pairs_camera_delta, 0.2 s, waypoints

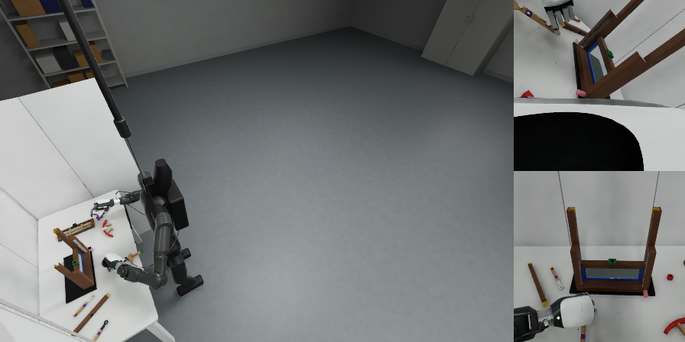R -1158 332 1813, -3 87 -49, -68 -37 -63, 43, tips -61 120 175, -55 187 167, -41 122 106, -58 127 97, -85 124 93. L -988 655 1673, -61 74 28, -55 -65 52, 11, tips -6 137 182, -6 168 178, 5 124 115, 24 130 113, 45 130 116. Camera 1692, 0 -70 -72

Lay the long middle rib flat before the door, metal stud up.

R: position x=+0 y=+0 z=+0 rotation rx=-0.1 ry=+0.0 rz=+0.0 grip=+7 thumb thumb_x=+0 thumb_y=+1 thumb_z=+0 index index_x=+0 index_y=+0 index_z=+0 | L: position x=-41 y=-10 z=+6 rotation rx=-1.3 ry=+3.7 rz=+4.2 grip=-11 thumb thumb_x=+0 thumb_y=+0 thumb_z=+0 index index_x=+0 index_y=+0 index_z=+0
